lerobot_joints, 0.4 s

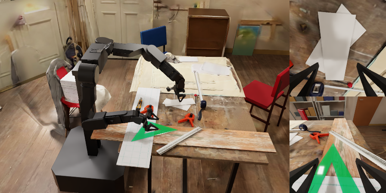R joints 4 4 -1 -106 -6 1 33, 444 -217 88, 94 3 -35, 3 -100 -2, 99. L joints 80 -11 -119 42 -46 -40 52, 592 169 53, 0 0 -100, -29 96 1, 99. Camera 502 -1548 1223, -9 82 -56, 99 11 0
{"right_j1.pos": 4.0, "right_j2.pos": 4.4, "right_j3.pos": -0.6, "right_j4.pos": -106.2, "right_j5.pos": -5.8, "right_j6.pos": 0.6, "right_j7.pos": 32.7, "right_grip.pos": 99, "left_j1.pos": 80.0, "left_j2.pos": -10.6, "left_j3.pos": -119.5, "left_j4.pos": 42.3, "left_j5.pos": -46.2, "left_j6.pos": -40.0, "left_j7.pos": 52.2, "left_grip.pos": 99}

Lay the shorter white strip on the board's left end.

{"right_j1.pos": 3.8, "right_j2.pos": 4.7, "right_j3.pos": -0.8, "right_j4.pos": -106.3, "right_j5.pos": -6.1, "right_j6.pos": 0.7, "right_j7.pos": 33.1, "right_grip.pos": 99, "left_j1.pos": 76.6, "left_j2.pos": -8.6, "left_j3.pos": -114.7, "left_j4.pos": 36.2, "left_j5.pos": -54.0, "left_j6.pos": -36.7, "left_j7.pos": 56.6, "left_grip.pos": 99}
